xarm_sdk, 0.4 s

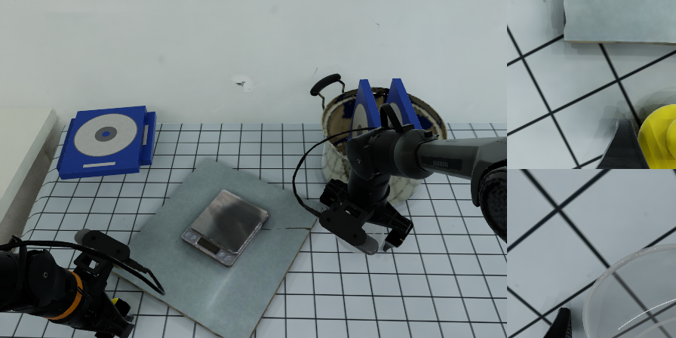R 402 -169 13, 7 -6 -100, 64 77 0, 98. L 252 236 20, 25 -13 -96, -48 -88 0, 48. Camera 4 0 620, 67 2 -75, 0 -100 -3
right.set_servo_cartesian([401.7, -169.3, 13.3, 179.9, 5.4, 140.1])
right.set_gripper_position(837)
left.set_servo_cartesian([251.6, 236.1, 19.6, -179.8, -16.5, -28.6])
left.set_gripper_position(406)

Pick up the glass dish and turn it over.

right.set_servo_cartesian([401.3, -168.0, 12.4, 180.2, 5.0, 139.8])
right.set_gripper_position(696)
left.set_servo_cartesian([251.2, 235.5, 19.2, -180.0, -16.0, -28.4])
left.set_gripper_position(594)
